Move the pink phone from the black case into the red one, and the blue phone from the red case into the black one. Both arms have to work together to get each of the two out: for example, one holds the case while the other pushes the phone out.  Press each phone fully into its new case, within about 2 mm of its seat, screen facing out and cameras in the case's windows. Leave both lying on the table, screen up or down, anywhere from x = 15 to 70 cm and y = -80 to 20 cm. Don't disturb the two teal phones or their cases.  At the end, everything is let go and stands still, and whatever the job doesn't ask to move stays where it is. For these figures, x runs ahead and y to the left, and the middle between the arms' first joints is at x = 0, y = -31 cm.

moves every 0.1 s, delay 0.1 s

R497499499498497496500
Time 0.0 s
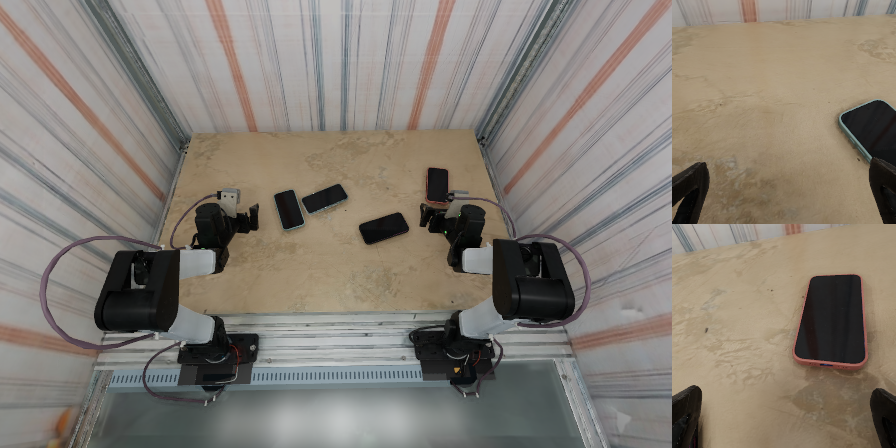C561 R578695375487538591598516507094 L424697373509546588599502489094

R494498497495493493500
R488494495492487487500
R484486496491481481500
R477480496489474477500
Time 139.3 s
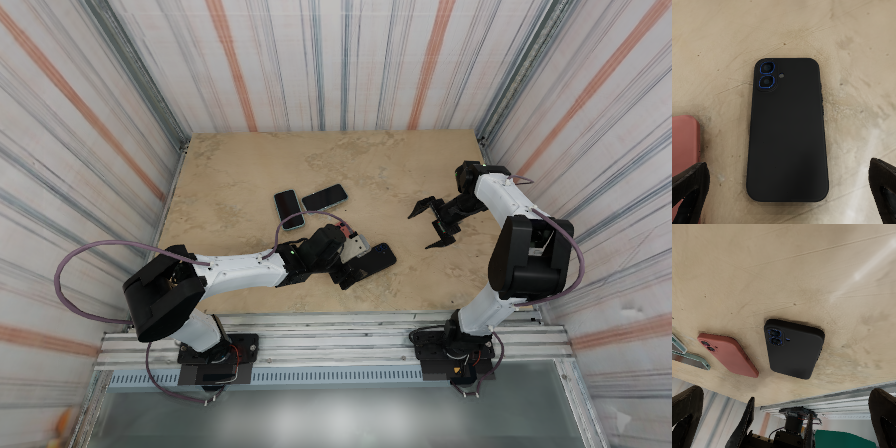C561 R559688348446584500544528414092 L507697331560573532544503410093

L522468511508501486500
L522468511508501487500
L521468511508501487500
L521468511508501487500
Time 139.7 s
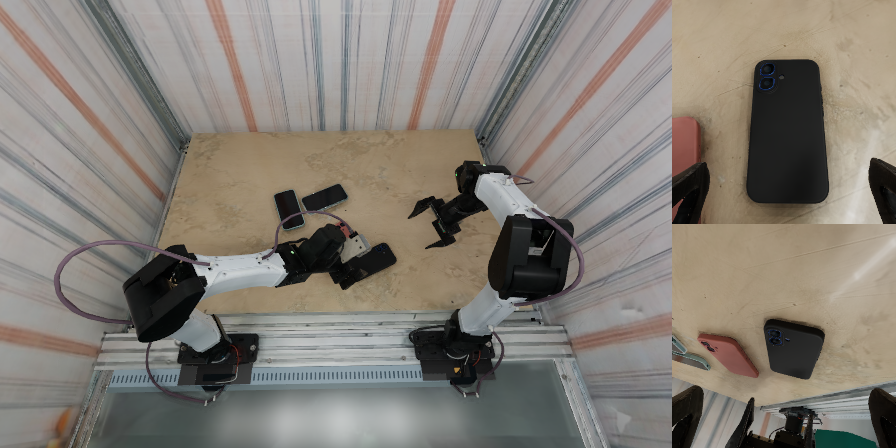C561 R559688348446584500543528414092 L508697331560573532544503410093

L521469511508501487500
L521468511508501487500
L521468511508501487500
L521469511508501487500
L521468511508501487500
L521469511508501487500
L521469511508501487500
L521469511508501487500
L521468511508501487500
L521469511508501487500
L520470510507501488500
L518473509507501488500
L518474509507501489500
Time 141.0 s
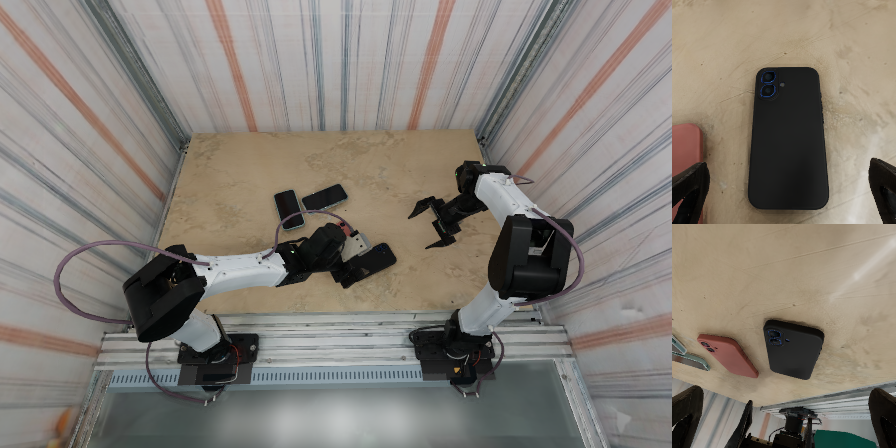C561 R559688348446584500543527414092 L509696332562572533544503410093

L517474508506501489500
L517475508506501489500
L517475508506501489500
L517475508506501489500
L517475508506501489500
L517475508506501489500
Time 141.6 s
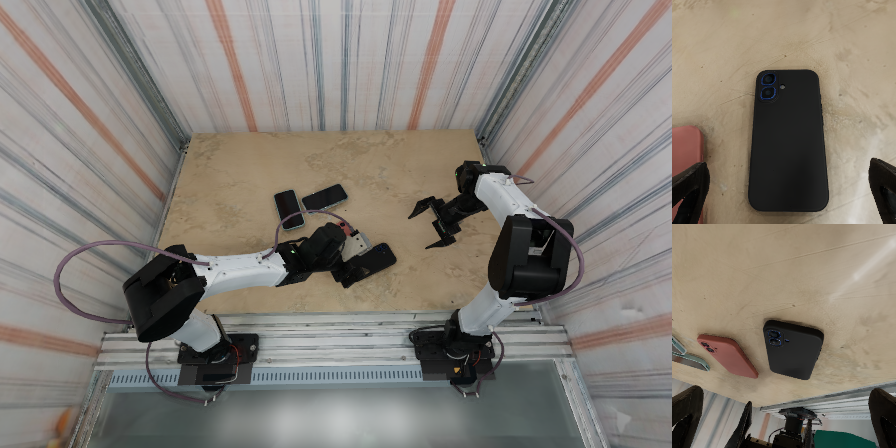C561 R559688348446584500544527414092 L509695332562571533544503410093

L515477508506501490500
L512481506505501492500
L509486505504501494500
L506490503503500496500
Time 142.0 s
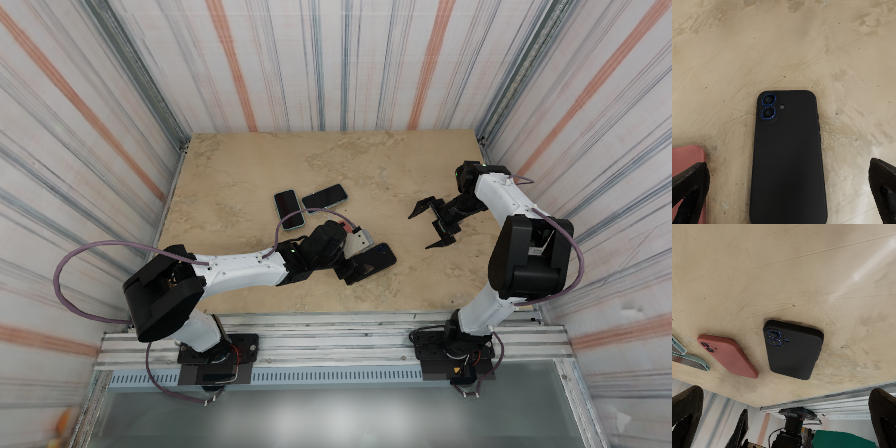C561 R559688348446584500544527414092 L512692333566567534544503410093

L506490503503500496500
L505491504503500496500
L505491504503500496500
L505491504503500496500
L505491503503500496500
L505492503503500497500
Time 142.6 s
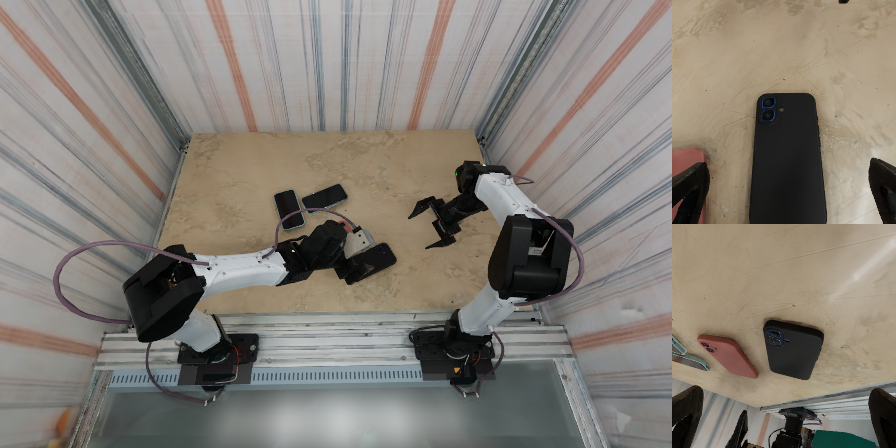C561 R559688348446584500544527414092 L512692333567566535543503410093

L505492503503500497500
L504492504502500497500
L504492504502500497500
L504492503502500497500
L504493503502500497500
L504494503502500497500
L504494503502500497500
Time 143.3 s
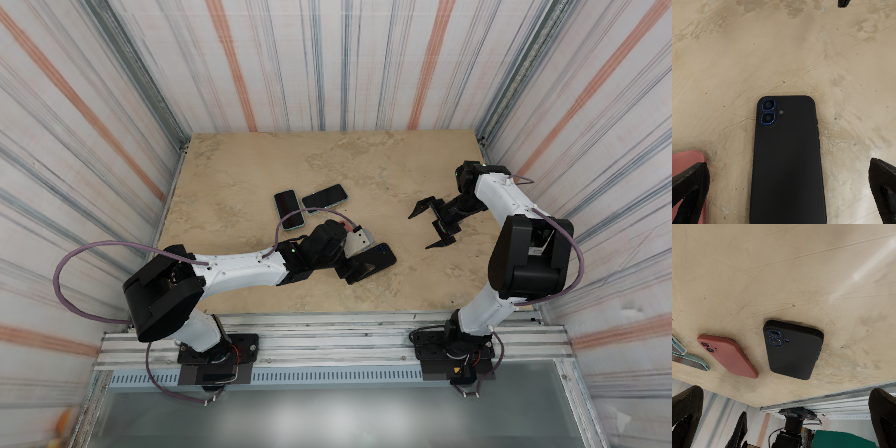C561 R559688348446584500544527414092 L512691334567566535543503410093

L503494503502500497500
L503494503502500497500
L504494503502500497500
L503494503502500497500
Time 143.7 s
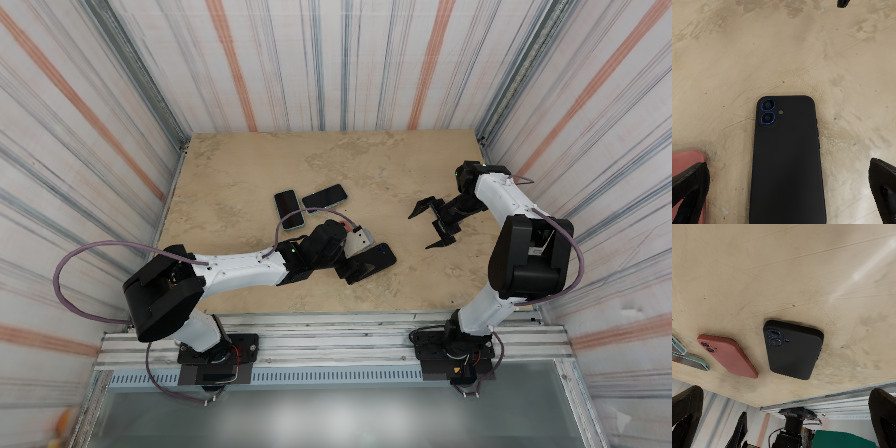C561 R559688348446584500544527414092 L512691333567566535543503410093

L503494503502500497500
L504494503502500497500
L503494503503500497500
L503494503502500497500
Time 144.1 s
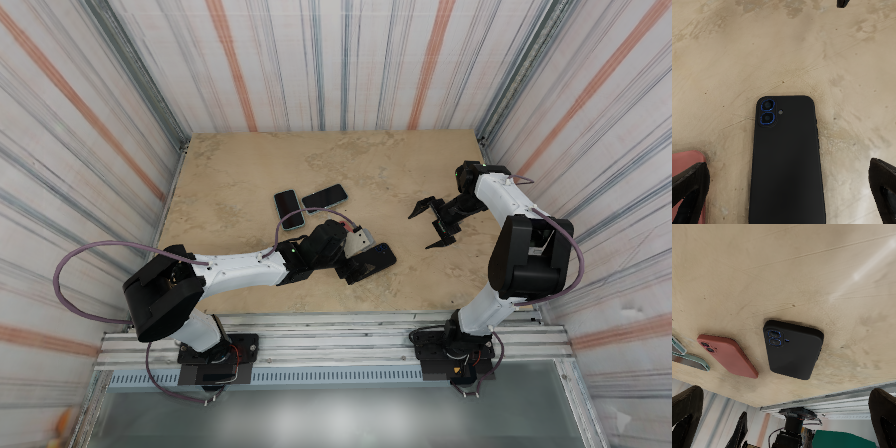C561 R559688348446584500544527414092 L512691333567566534543503410093

L503494503502500497500
L503494503502500497500
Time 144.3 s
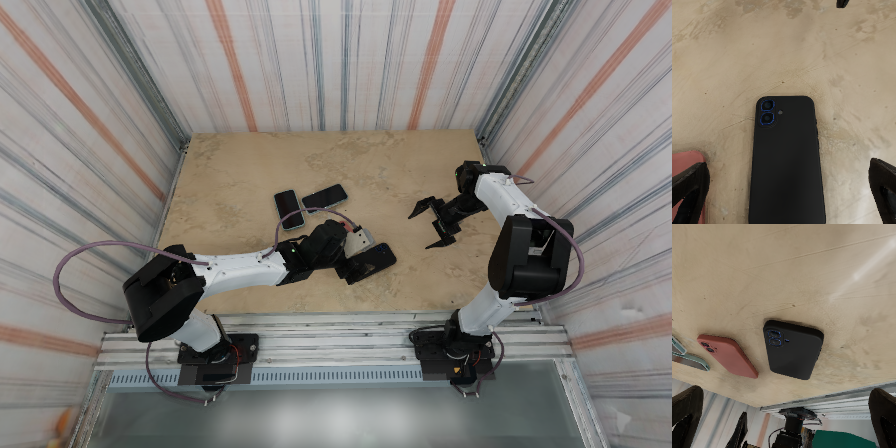C561 R559688348446584500544527414092 L512691333567566534543503410093

done
